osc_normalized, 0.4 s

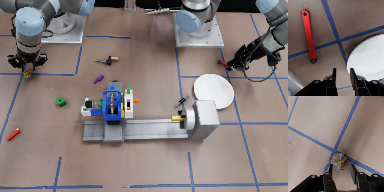R 329 -432 65, -7 -42 -90, -40 84 -36, 39. L 309 454 82, -7 -43 -90, 95 -30 7, 29. Camera 869 17 792, -49 6 -87, 2 100 5

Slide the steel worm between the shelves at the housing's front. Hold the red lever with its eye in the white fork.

[-0.001, -0.002, 0.000, 0.000, 0.000, 0.000, 0.10, -0.068, 0.129, -0.035, 0.024, 0.012, -0.024, 0.36]
